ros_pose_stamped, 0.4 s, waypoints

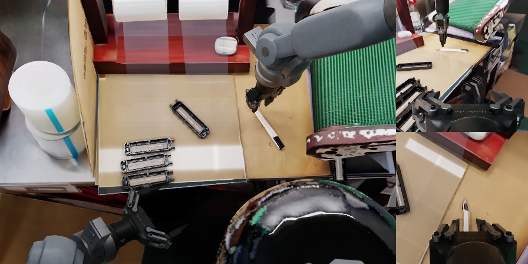R 455 -255 38, 6 0 -100, 16 -99 1, 34. L 294 27 63, 21 -86 -47, -97 -24 0, 102. Camera 4 87 1161, 36 -15 -92, -37 -93 0
right_pose: {position: {x: 0.4550, y: -0.2551, z: 0.0384}, orientation: {x: 0.996, y: 0.079, z: 0.030, w: 0.001}}
right_gripper: {position: 0.0338}
left_pose: {position: {x: 0.2944, y: 0.0274, z: 0.0629}, orientation: {x: 0.676, y: -0.528, z: 0.405, w: 0.317}}
left_gripper: {position: 0.1018}

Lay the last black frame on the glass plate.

right_pose: {position: {x: 0.3485, y: -0.2441, z: 0.0501}, orientation: {x: 0.991, y: -0.028, z: 0.125, w: 0.025}}
right_gripper: {position: 0.0341}
left_pose: {position: {x: 0.2944, y: 0.0274, z: 0.0627}, orientation: {x: 0.676, y: -0.528, z: 0.405, w: 0.317}}
